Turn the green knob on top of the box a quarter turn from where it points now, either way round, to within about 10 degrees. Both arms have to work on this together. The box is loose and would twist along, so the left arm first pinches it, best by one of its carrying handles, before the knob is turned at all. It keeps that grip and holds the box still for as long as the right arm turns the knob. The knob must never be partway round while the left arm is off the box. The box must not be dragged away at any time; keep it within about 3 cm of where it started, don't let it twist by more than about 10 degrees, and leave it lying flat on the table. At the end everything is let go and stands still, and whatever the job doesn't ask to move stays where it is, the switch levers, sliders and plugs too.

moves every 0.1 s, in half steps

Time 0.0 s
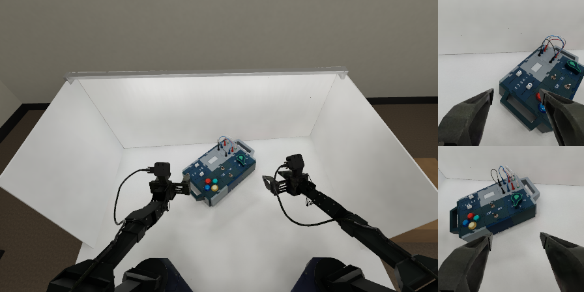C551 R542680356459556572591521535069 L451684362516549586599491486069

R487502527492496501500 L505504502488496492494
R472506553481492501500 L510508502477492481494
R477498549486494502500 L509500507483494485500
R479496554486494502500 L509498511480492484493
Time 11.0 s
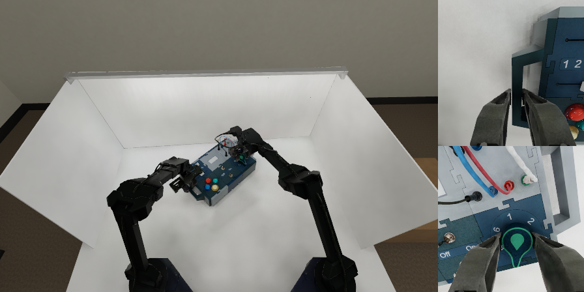C551 R519720403493599513590500544041 L456724364500600501576499565015

R496472506506458504490 L501514491
R496472506506458504490 L501514491
R496472506504460505490 L501514491
R496472506503458503490 L501514491
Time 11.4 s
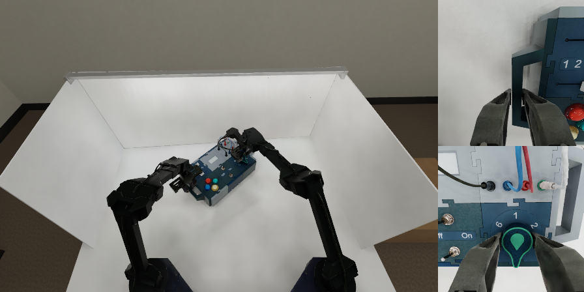C551 R519720403489599511573500568041 L456724364500600501576499565015

R496474506503458503490 L501514491
R494472507504460505490 L499514492
R496474506504460505490 L501514491
R493472505502458506490 L501514491
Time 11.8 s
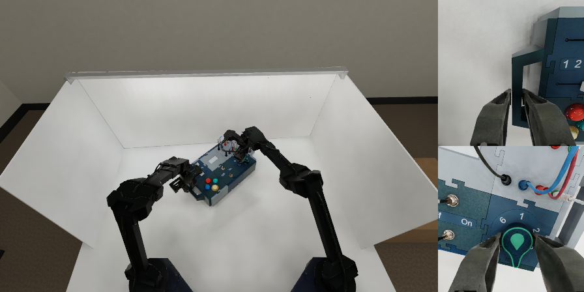C551 R519720403486599508551500586041 L456724364500600501576499565015

R495474504502458504490 L501514491
R494472507502460506490 L501514491
R496472506502460506490 L501514491
R493472505502460506490 L501514491
